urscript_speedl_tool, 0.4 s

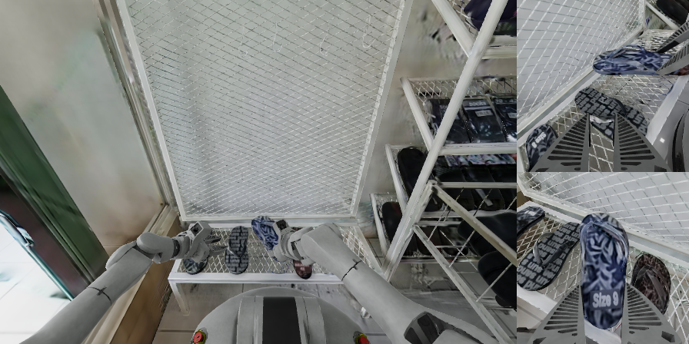R 57 715 579, -17 78 60, 90 -12 41, 71. L -177 683 584, 45 66 61, 65 23 -72, 40. Base. Camera 814, -2 51 86, 100 4 0

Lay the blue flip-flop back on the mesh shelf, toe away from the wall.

speedl(in_tool([0.002, 0.027, -0.018, 0.20, 0.22, -0.72]), a=5) # right
rq_move(191) # right
speedl(in_tool([0.082, 0.110, 0.010, -0.27, 0.14, 0.68]), a=5) # left
rq_move(168) # left
set_base([0.000, 0.000, 0.000])
